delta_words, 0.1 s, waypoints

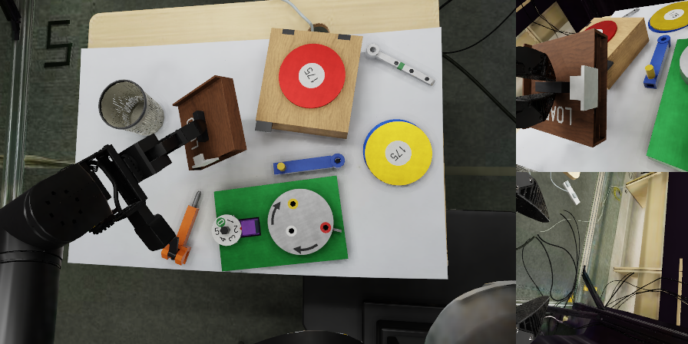R 560 670 323, -20 57 80, 97 0 24, 92. L -233 719 161, 42 74 53, -79 58 -18, 14. Camera 865, -17 98 10, 99 17 0

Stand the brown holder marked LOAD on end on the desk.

L left 1 up 14 near 6 tipnear 2 ccw 13 tipright 13 close 14
